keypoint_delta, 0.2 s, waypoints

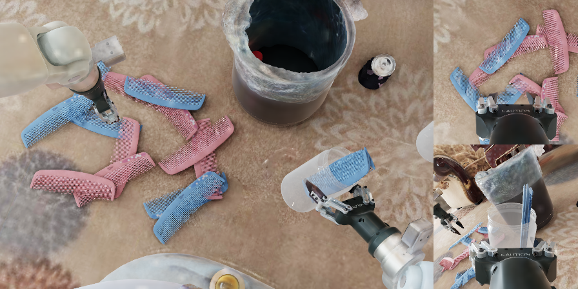R 211 1062 255, -53 37 77, 81 50 31, 86. L -234 1116 423, 10 99 3, 45 -1 -89, 65. Camera 1215, 0 96 29, 100 0 0

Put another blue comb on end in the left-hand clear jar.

R500500500534521513467480487 L459533527478502484471501491
